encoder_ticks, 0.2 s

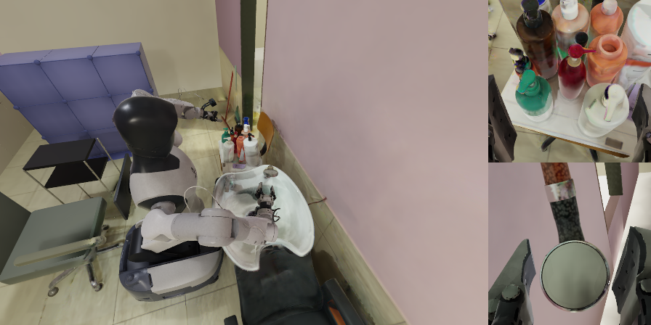R joints -143 67 98 -96 -169 44 63, 480 -61 418, 27 96 4, -94 25 25, 59. L joints 43 43 -6 -114 -15 -9 5, 304 645 397, 85 24 -47, 27 -96 0, 88. Camera 259 -670 1249, 12 69 -72, 98 -18 -1
426,2811,3163,951,126,2544,2763,59,2541,2537,1981,756,1882,1951,2100,88

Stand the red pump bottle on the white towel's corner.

426,2811,3163,951,126,2544,2763,60,2546,2531,1933,703,1802,2089,2051,47
